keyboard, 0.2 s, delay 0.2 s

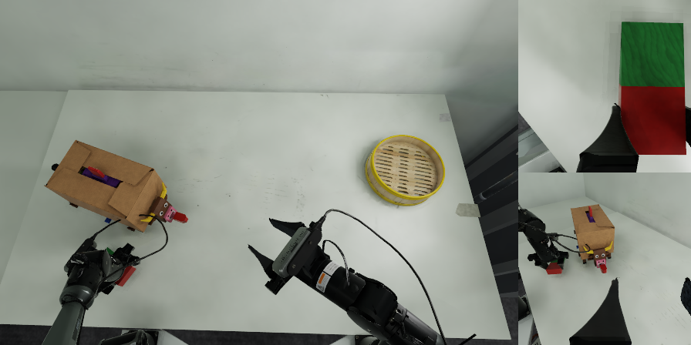R 3 609 149, -74 36 57, 62 0 79, 60. L -391 895 127, -14 99 8, 54 0 84, 56. Camera 943, -1 91 43, 100 2 0

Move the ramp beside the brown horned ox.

R> x1 L> d26 f2 w5 q1 x41
